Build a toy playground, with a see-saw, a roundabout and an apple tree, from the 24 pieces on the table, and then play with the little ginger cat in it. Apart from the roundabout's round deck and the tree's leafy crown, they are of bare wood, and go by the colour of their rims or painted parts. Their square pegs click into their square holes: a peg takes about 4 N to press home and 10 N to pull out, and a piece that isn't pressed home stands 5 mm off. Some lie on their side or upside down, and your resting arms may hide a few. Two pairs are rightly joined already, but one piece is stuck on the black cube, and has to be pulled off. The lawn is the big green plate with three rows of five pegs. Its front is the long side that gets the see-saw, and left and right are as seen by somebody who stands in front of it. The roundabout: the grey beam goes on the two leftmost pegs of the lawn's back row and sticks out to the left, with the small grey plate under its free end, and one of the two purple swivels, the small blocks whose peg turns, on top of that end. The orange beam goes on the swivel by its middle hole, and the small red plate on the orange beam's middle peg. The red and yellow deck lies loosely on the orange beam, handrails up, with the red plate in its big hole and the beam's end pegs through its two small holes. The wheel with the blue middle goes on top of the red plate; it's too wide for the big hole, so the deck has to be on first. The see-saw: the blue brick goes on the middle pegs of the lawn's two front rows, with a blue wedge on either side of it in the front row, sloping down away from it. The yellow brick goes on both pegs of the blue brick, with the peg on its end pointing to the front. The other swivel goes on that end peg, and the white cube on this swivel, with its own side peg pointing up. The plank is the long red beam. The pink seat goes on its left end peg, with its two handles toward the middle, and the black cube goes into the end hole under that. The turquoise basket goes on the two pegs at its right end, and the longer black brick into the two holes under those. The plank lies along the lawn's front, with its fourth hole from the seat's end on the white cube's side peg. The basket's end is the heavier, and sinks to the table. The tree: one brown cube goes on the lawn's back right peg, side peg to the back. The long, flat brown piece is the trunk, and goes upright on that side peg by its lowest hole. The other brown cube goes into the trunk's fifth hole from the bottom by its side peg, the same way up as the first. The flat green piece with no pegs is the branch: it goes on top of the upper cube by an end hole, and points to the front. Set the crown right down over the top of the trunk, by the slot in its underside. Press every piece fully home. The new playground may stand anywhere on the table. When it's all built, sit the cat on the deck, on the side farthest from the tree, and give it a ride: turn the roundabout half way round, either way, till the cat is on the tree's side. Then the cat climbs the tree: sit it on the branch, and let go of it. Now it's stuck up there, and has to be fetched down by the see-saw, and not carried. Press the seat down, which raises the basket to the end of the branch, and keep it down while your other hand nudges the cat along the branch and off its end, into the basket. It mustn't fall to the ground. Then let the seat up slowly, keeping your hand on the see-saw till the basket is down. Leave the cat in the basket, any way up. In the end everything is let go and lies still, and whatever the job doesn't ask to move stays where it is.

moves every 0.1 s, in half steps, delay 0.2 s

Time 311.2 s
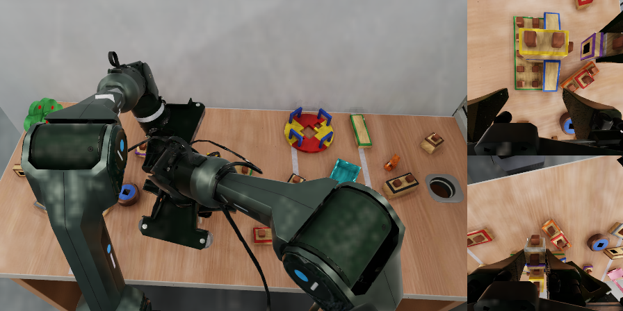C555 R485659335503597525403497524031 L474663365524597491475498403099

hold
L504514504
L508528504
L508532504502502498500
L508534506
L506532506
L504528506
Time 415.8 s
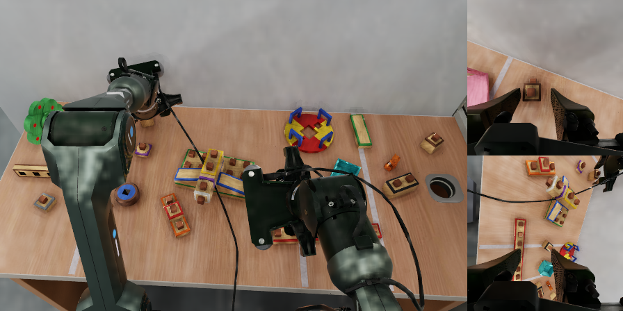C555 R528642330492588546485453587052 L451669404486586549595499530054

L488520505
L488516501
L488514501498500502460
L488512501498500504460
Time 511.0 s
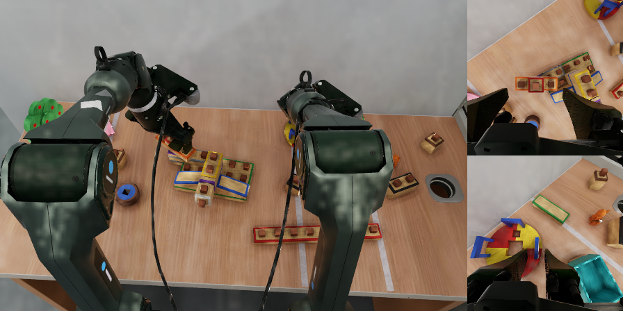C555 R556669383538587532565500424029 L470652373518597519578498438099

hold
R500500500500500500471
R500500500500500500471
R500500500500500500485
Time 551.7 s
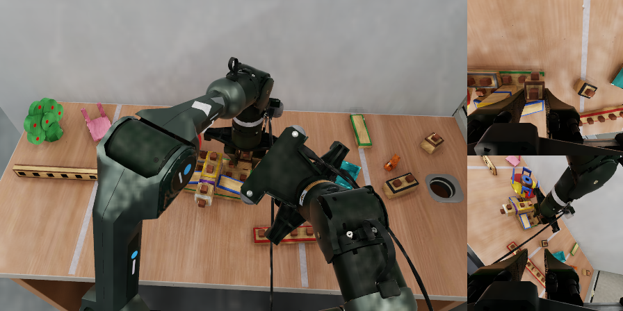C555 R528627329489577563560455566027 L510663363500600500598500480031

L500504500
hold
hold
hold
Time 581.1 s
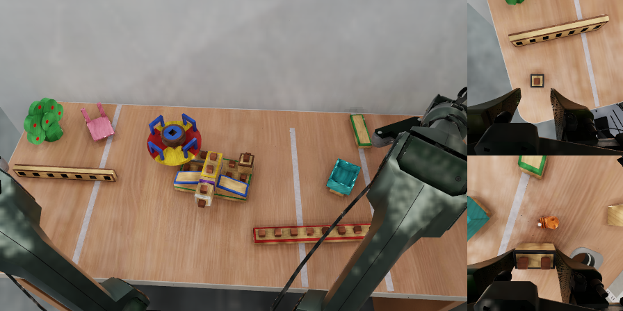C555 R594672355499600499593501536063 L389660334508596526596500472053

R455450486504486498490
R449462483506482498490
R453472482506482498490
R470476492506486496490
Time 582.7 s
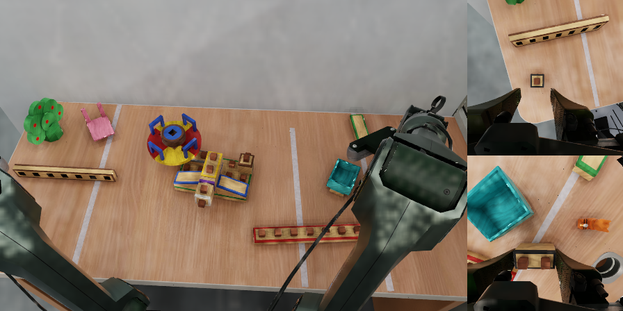C555 R581672348499600498589502547063 L389660334508596526596500472053

R500504508
R500504508
R500504508
R500504508
R500504508
R500504508
R500504508
R500504508
R500504508
R500504508
R502502506 L503478510504504506500
R502502502 L507458522509506512500
R502502502504498500523 L524442535513510515500
R502502502504498500523 L539436548515514517500
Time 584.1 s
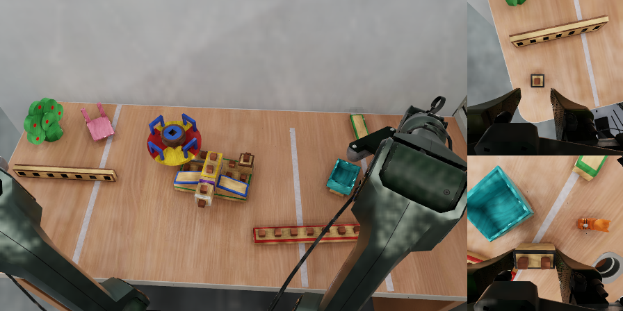C555 R581672348499600499588501547063 L389658334505596527596503471053

R500502502502496500520 L536454540513512511500
R502488506 L546466542512514507500
R502484506 L554470545512516507500
R502484506 L563468551514518507500
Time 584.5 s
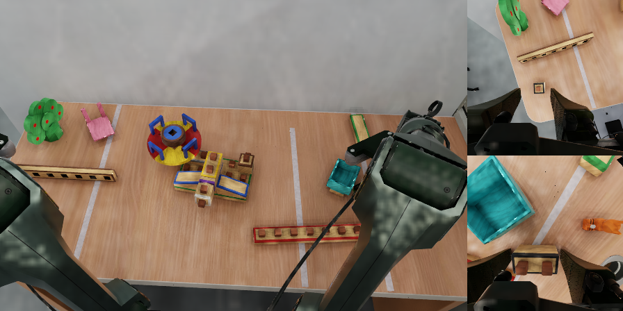C555 R581675348499600498588502547085 L394648340500594533593512465053

R502470506 L569468552516520507500
R502456504 L573472550516520505500
R502444506 L577474550514520505500
R502452504 L554484535510514503500
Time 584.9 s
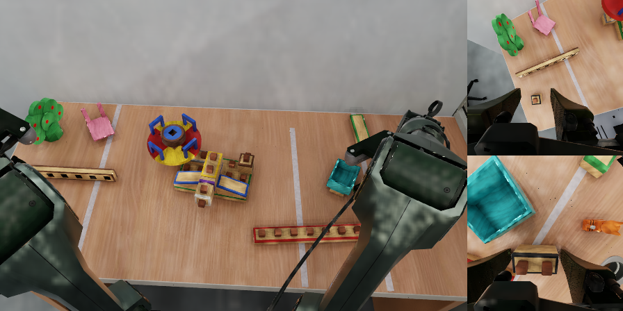C555 R581673348499600498587502549085 L404642348500592540588519456053

R500454504 L558488533510514501500
R500454504 L566488533512514499500
R500450504 L580486538514518499500
R500458506 L560490529510514499500
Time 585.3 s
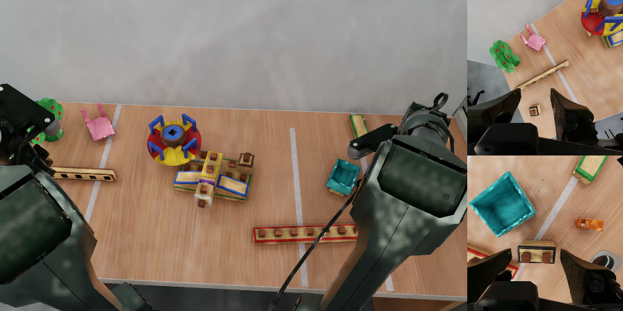C555 R581668348499600498587501549085 L414639353502590544583523449053

R500470506 L561492525510514499500
R500478506 L569494524510516499500
R500482506 L584492528512520499500
R500482506 L561494521508514498500
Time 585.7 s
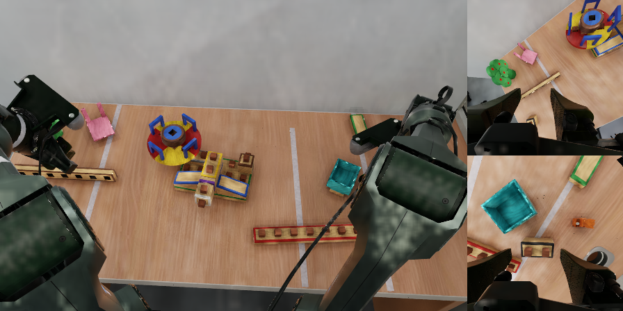C555 R581665348499600498587501549085 L424637357505588548578526443053

R500482506 L563496517508514498500
R500484504 L573498516508516496500
R500490502 L589498515510520495500
R498496502 L565500513508514496500
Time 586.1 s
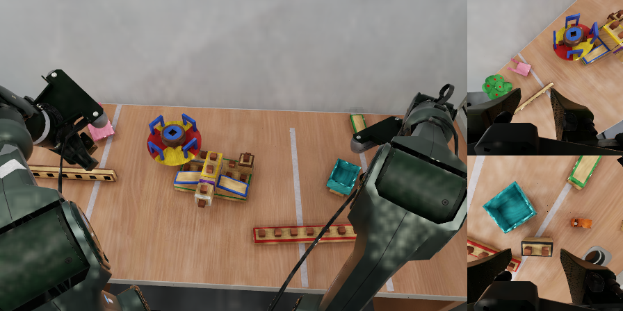C555 R582663348500600499587500549085 L435636359511586551572529437053

L565500509508514496500
L572502506508516496500
L588502505508520494500
L564502505506514496500
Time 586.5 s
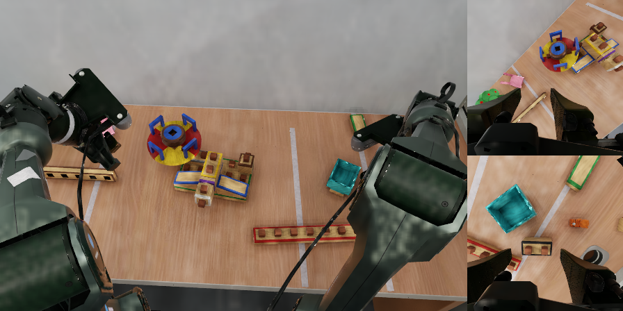C555 R582663348500600500587500548085 L447635361517584552566530431053

L566504501506514494500
L574506496506516494500
L588508491506520492500
L564506495504514494500
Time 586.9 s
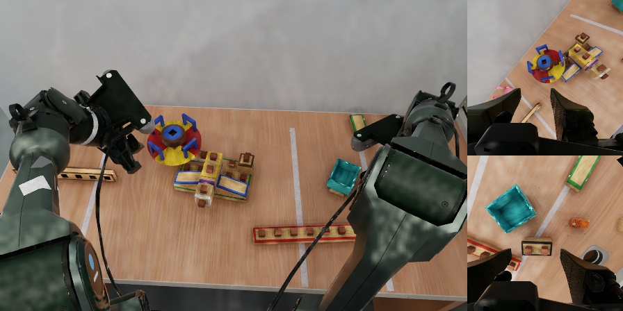C555 R582663348500600500587500548085 L458636360524582552559530425053

L564508491504516494500
L571510486504518494500
L585512482502522492500
L561510487502514494500
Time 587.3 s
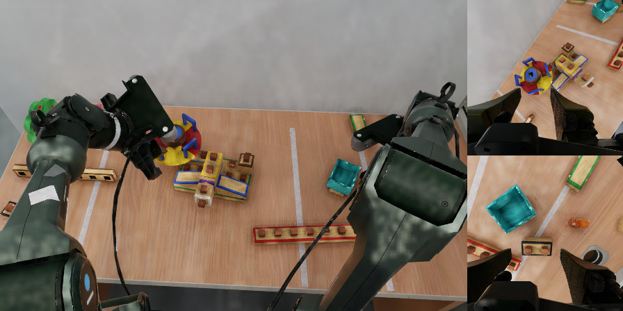C555 R582663348500600500587500548085 L469637358532580550552530420053

L559512483500514494500
L567516476500516494500
L581520470498520492500
L559514477500514492500
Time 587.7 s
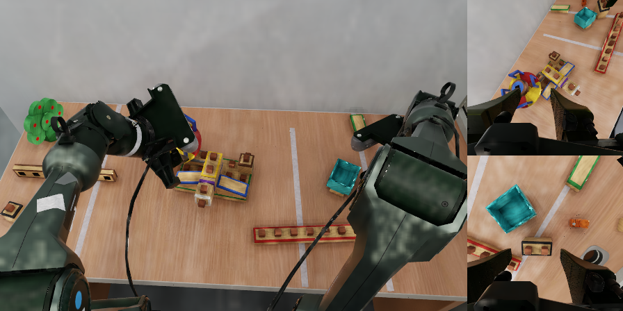C555 R582663348500600500587500548085 L480638355539580546544528415053

L557516475498512492500
L560520469496516494500
L574526460494520494500
L553520471496514494500
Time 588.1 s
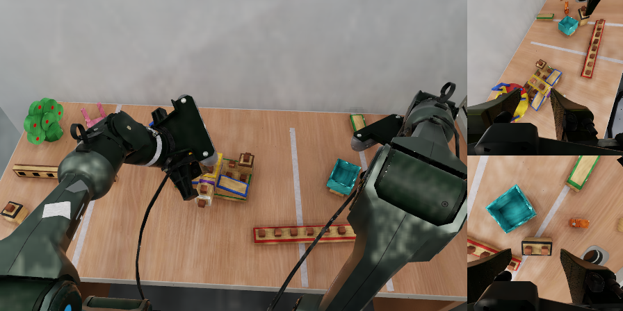C555 R582663348500600500587500548085 L490641350546579541535526410053

L550524467494512494500
L554532463492514496500
L564540453488520497500
L546532466490512497500
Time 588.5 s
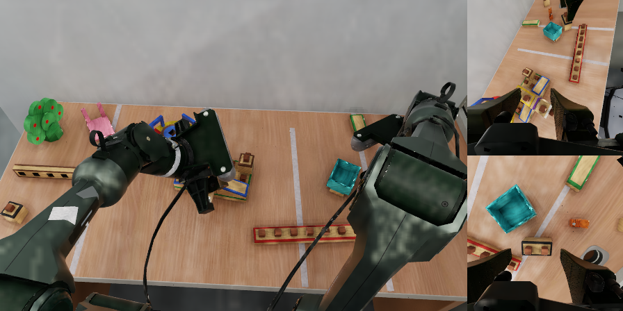C555 R582663348500600500587500548085 L499644344551579534526523406053

L542538464488512499500
L544546458484514501500
L550556451482518503500
L536544462486512503500
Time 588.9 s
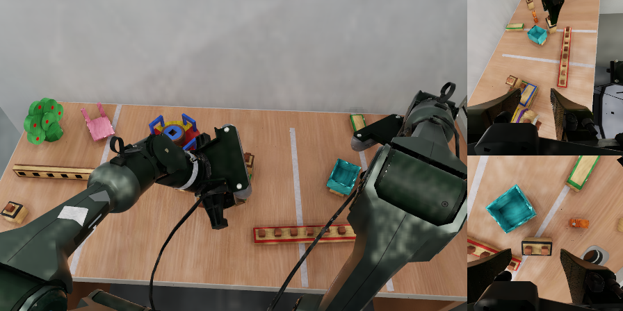C555 R582663348500600500587500548085 L507649338555580524517517403053

L528544468486510505500
L523544473486508505500
L521546473484508505500
L519540475486506505500
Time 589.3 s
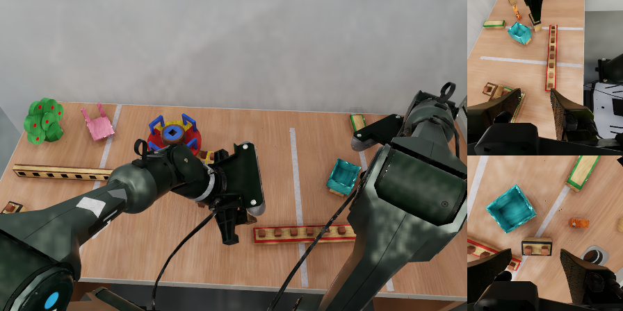C555 R582663348500600500587500548085 L512655332554583514509511401053

L515534479488506505500
L509526485492504504500
L507524490492502504500
L507524490492502502500
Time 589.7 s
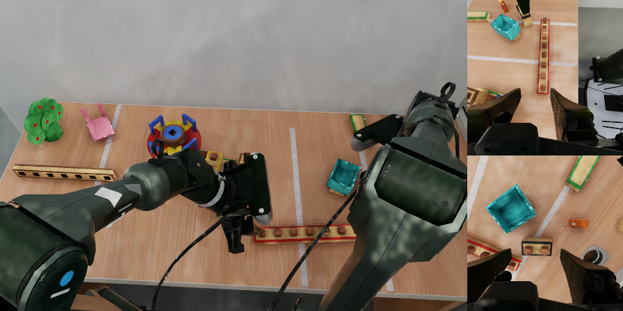C555 R582663348500600500587500548085 L515659329553585507506505400053

L507526490492502504500
L508526492492502504500
L508526492492502504500
L506522494494502502500
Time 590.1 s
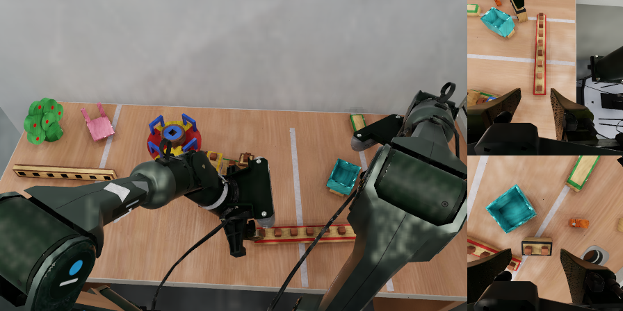C555 R582663348500600500587500548085 L516662327551586503504501400053

L506514498
L504510498
L504508500
L504508500
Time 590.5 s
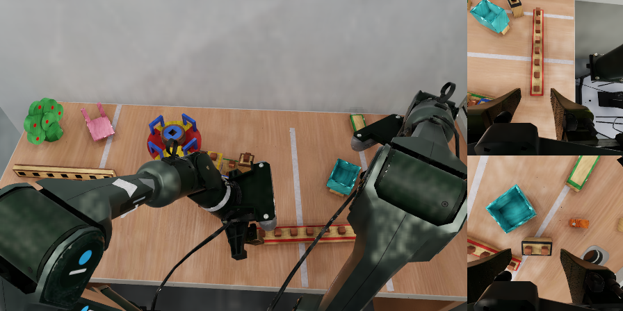C555 R582663348500600500587500548085 L516663327551586501503499400053

L504508500
L504508500
L502506500
hold
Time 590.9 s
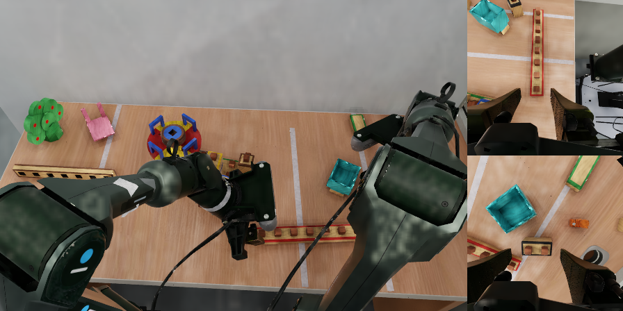C555 R582663348500600500587500548085 L516664327551586501503499400053

hold
hold
hold
L508514498
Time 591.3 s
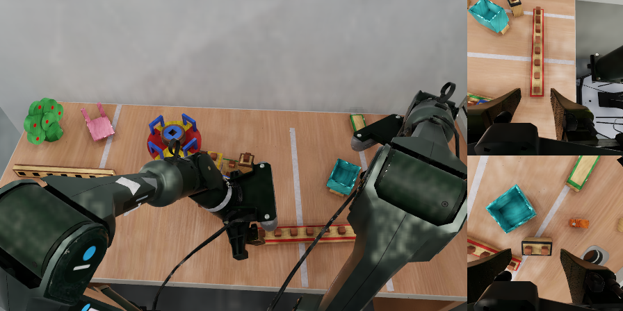C555 R582663348500600500587500548085 L516664327551586501503499400053

L514526499
L514528499
L510526499
L510522497
L508522498
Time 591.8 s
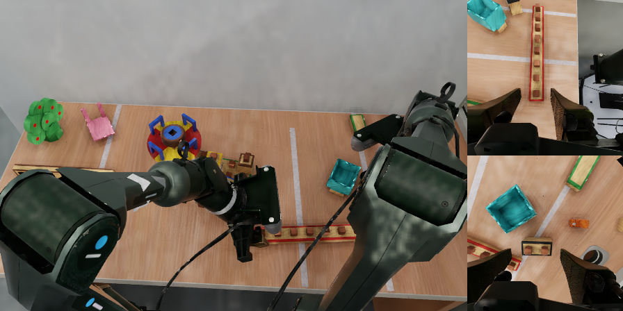C555 R582663348500600500587500548085 L519668327551586501503499400053

L508520498
L504514498
L504514498
L506514496
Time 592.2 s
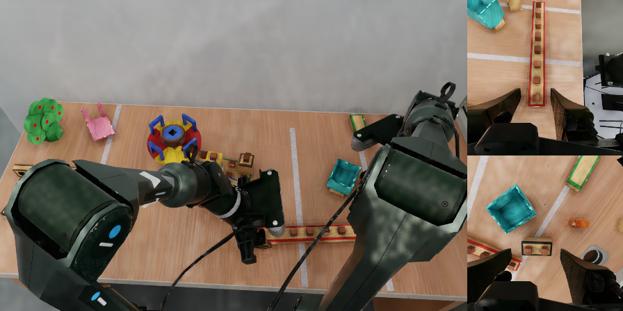C555 R582663348500600500587500548085 L520671328551586502504500400053

L506514496
L502510496
L498506498
L498502496500500502460
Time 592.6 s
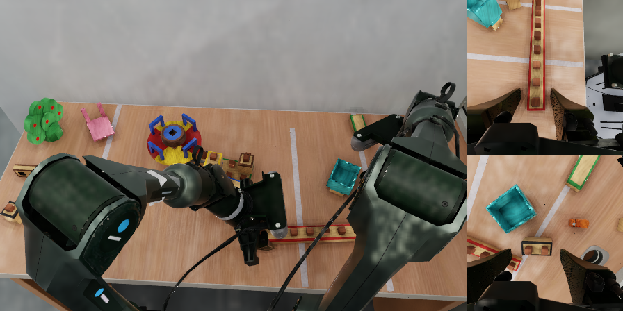C555 R582663348500600500587500548085 L521673328551586502504500400053

L498502496500500502460
L498502496498500502460
L496502496498500502470
L496502498498500502470
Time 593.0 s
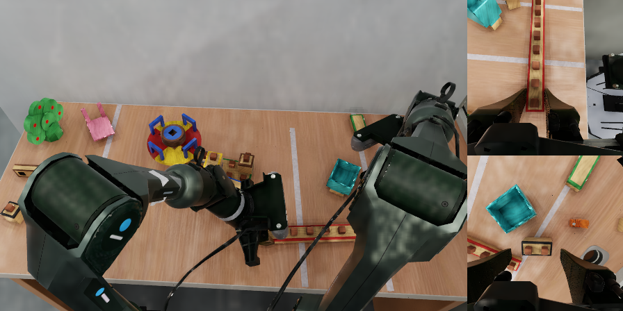C555 R582663348500600500587500548085 L522673327551586502504500400031

L496502498498498502470
L496502498
hold
hold
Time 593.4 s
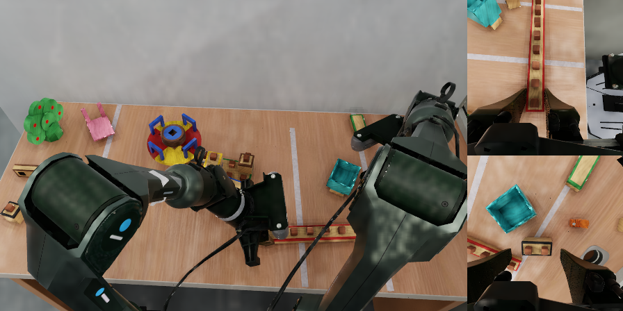C555 R582663348500600500587500548085 L522673327550586502504500400031

hold
R511484479504502498500 L500482498
R522470459508506494500 L502464498500502498490
R527458439510506491500 L510452501
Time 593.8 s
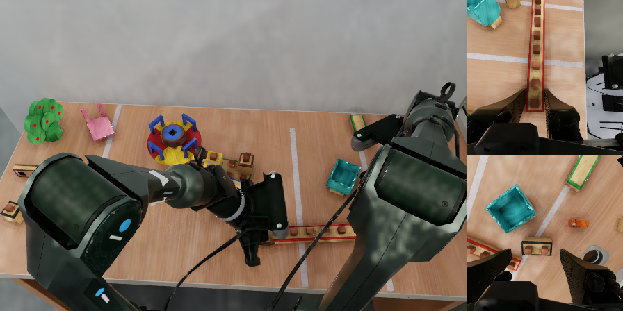C555 R582662348500600500588500548085 L521673327550587502505499400031

R526458425507506490500 L524444509500504494490
R524460425507506490500 L533440514500502492490
R518464421507506488500 L539438518500502492490
R516466419507506486500 L541436520500502492490
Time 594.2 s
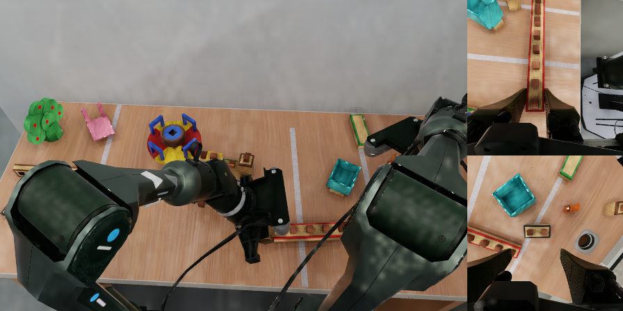C555 R586654338505600506590493544085 L522668328549587500505497400031

R514468415507506486500 L545434522502502494490
R511480439503504490500 L535448514502502494490
R507484438503504488500 L539450516
R502484430503506486500 L543448522500500498490
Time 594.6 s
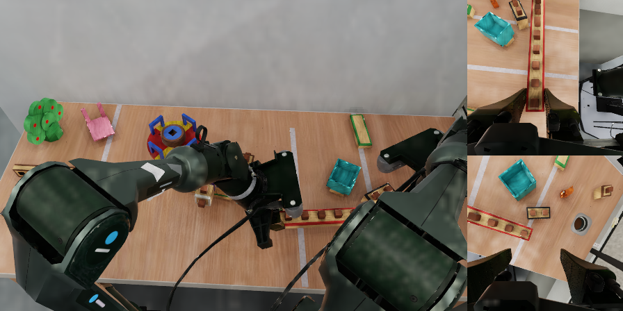C555 R588648327512599512591485539085 L527660331550587500506496400031

R501480414503506482500 L554442529500498498490
R503486438501504486500 L541456522
R497490436501504486500 L545460524500496500490
R492492428501506484500 L554458529500494500490
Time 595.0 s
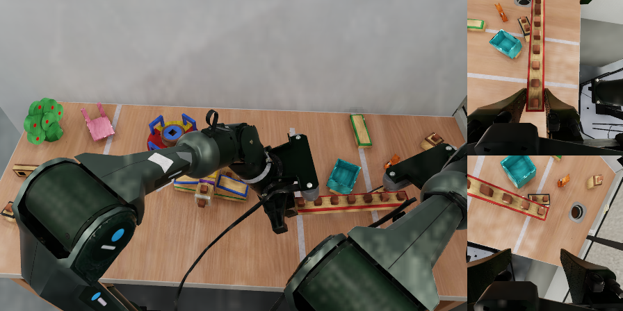C555 R587643316520597514591477535085 L533653335550587501508496400031

R487492413501508480500 L566452539500490502490
R491496436499506484500 L550460527500492500490
R487500437499506482500 L554464529502490500490
R482504429497508480500 L564466531502488500490
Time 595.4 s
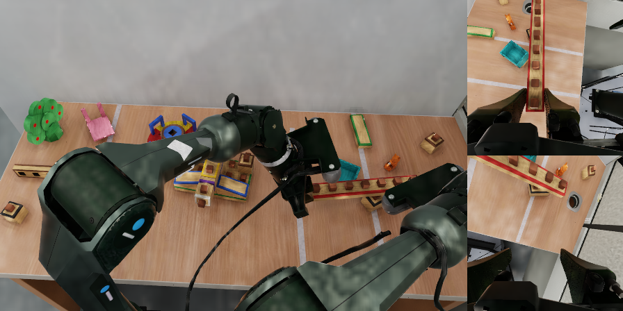C555 R585641305528595516590468530085 L540649341547588502514495401031

R478506425497510480500 L570464534502486500490
R478508433495508482500 L578468538504484498490
R481510443495508482500 L582474538504482498490
R486510455495506484500 L578478532504484496490
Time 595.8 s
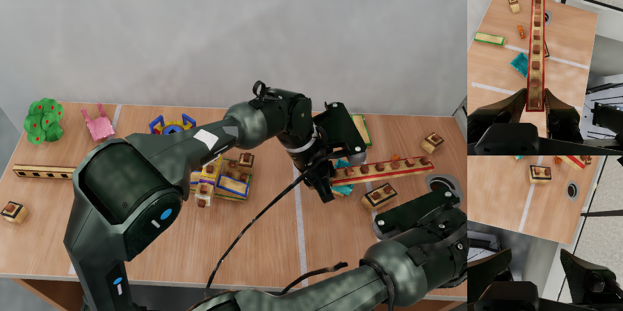C555 R582641295539591515588459525085 L549646346544589507523496403031

R492510470495504490500 L580486528506482494490
R499508484496502496500 L584492528506482494490
R502508492 L573492522506484494490
R502506492 L573502520506486492490
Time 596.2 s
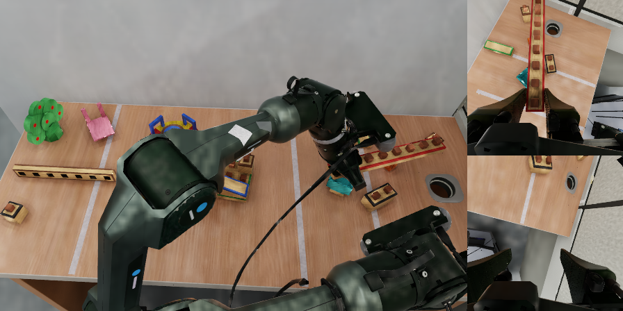C555 R580641290545588513585453523085 L560647352542590513534498406031

R502508494 L567506517505488490490
R502508494 L559504513505490490490
R502506494 L551504509507494490490
R502504496 L544502508507496490490
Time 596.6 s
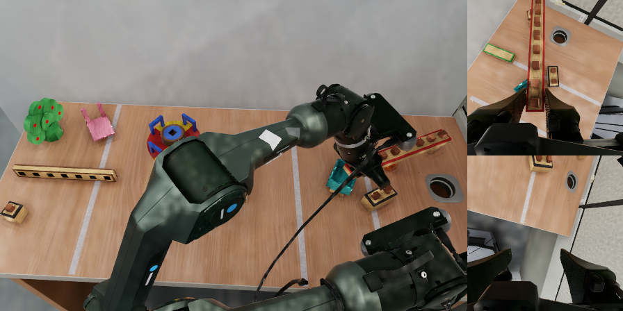C555 R580641290545588512585453523085 L569652354540590517543498410031

L542500508507498488490
L538496506507498488490
L532494504507500490490
L528490503507502490490
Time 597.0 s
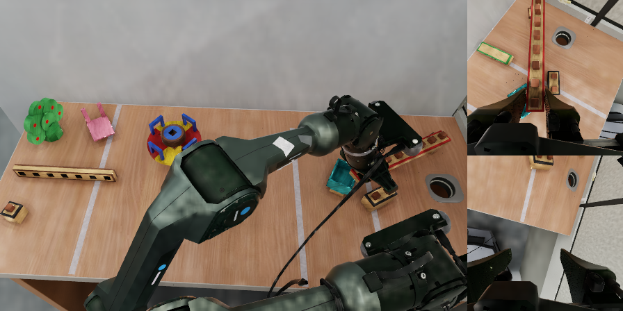C555 R580642289545588512585453523085 L572657355540589519546498411031

L524492503508502492490
L522494503506502492490
L520498501506502492490
L518496499506502492490
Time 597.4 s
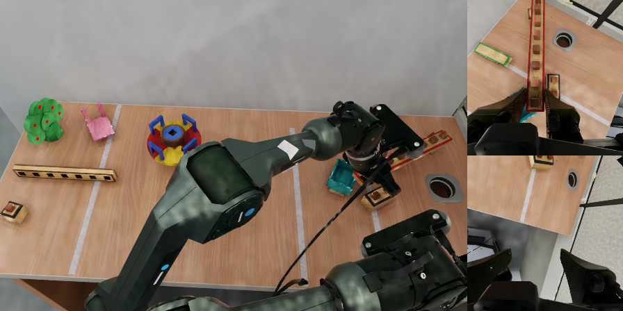C555 R580642289545588512585453523085 L574659356541589521547499412031

L518488499506504492490
L516486499504504494490
L516484497504504494490
L516484499504504494490
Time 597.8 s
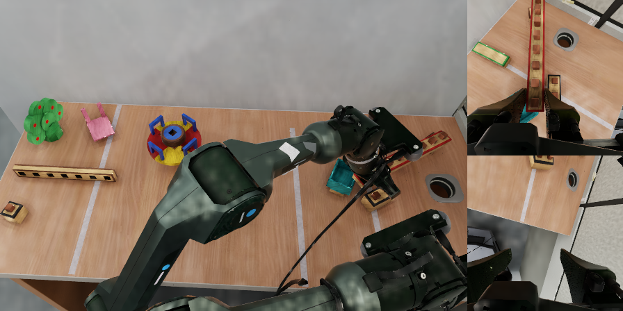C555 R580642289545588512585453523085 L574661356542588522548499412031

L514484499504504494490
L514484499504504496490
L512486499504504496490
L510488499
L506492502
L502494502
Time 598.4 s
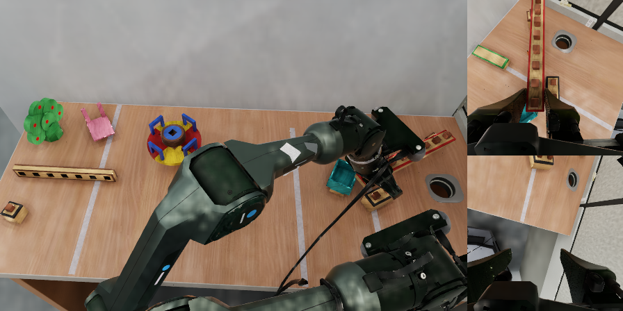C555 R580642289545588512585453523085 L576660355543587522546500411031

L500494500
L500498500
hold
L505500490
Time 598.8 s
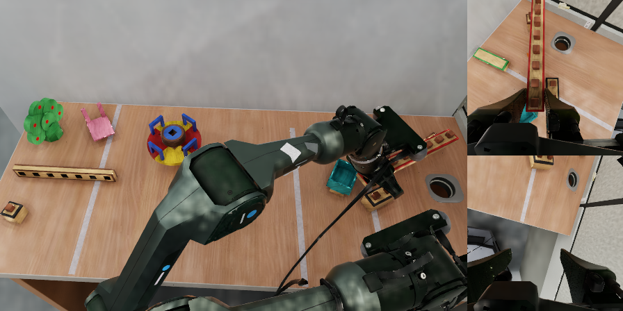C555 R580642289545588512585453523085 L576659355544587523546500411031

L513500477
L518502469
L518502467
L513504475
L507504484
L505504488
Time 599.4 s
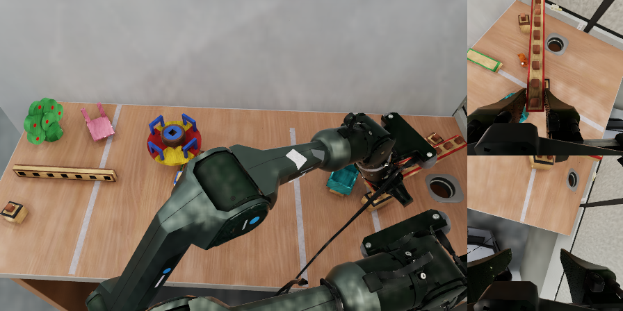C555 R580642289545588512585453523085 L580659350545587522545499411031

L505506488502498500490
L504506492
L500512496
L496516498
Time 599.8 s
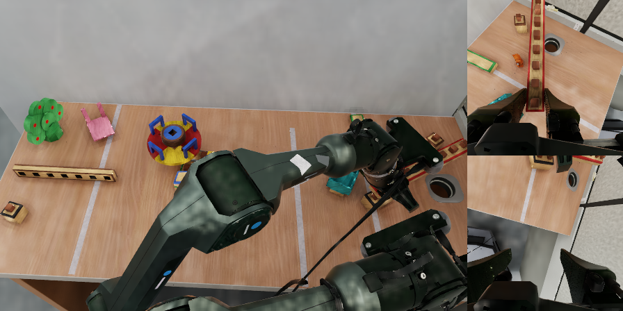C555 R580642289545588512585453523085 L582659348545586522546499411031

L494516500
L494514500
L496510500
L496510500
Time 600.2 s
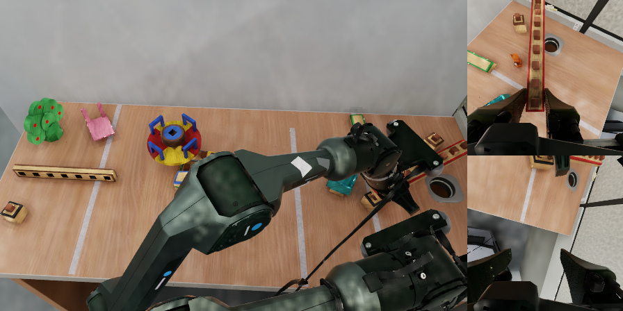C555 R580642289545588512585453523085 L582660348546586523546499411031

L494508500
L494508500
L496508500
L498506500
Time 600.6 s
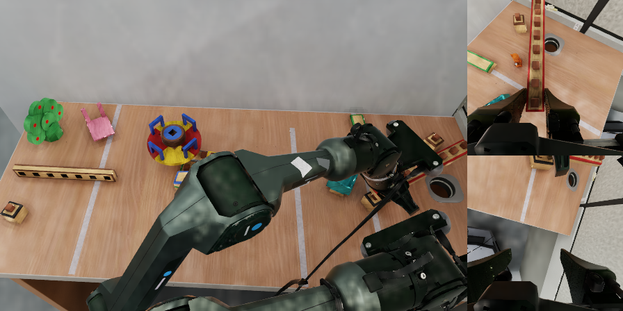C555 R580642289545588512585453523085 L581660348545586523546499411031

hold
L498504498
hold
hold
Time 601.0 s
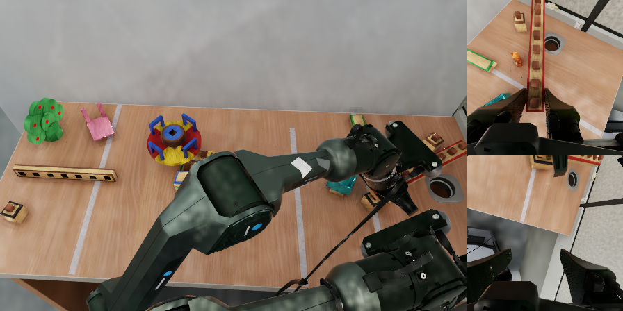C555 R580642289545588512585453523085 L581661348545586523546500411031

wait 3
L500502500
L500506500
L500506500
hold
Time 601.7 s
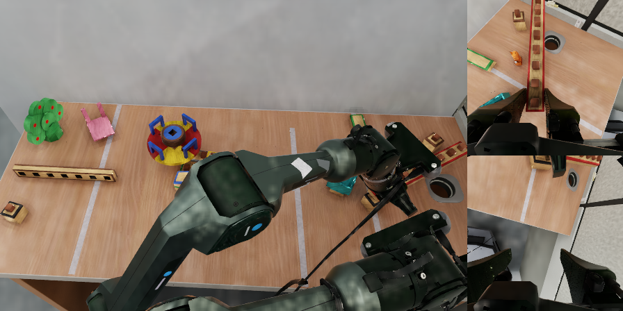C555 R580642289545588512585453523085 L581661348545586523546500411031

L500504500
L500508500
L498510500
L500510500
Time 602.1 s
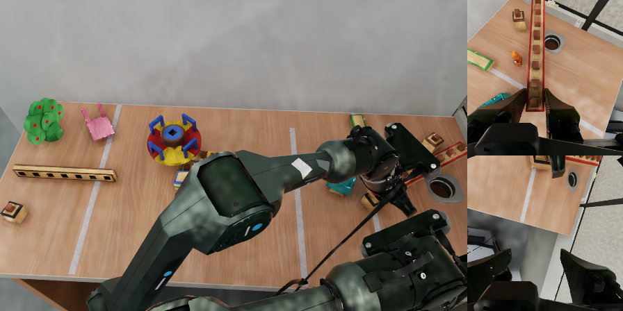C555 R580642289545588512585453523085 L581662348545586523546500411031

L500512500
L500516500
L498512500
L500508500
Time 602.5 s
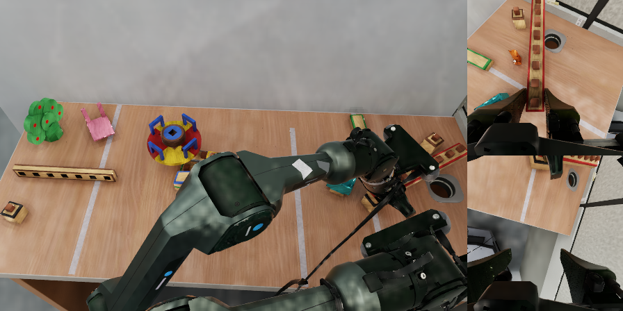C555 R580642289545588512585453523085 L581664348545586523546500411031

L498506498
L498506498
L498506498
L498506498
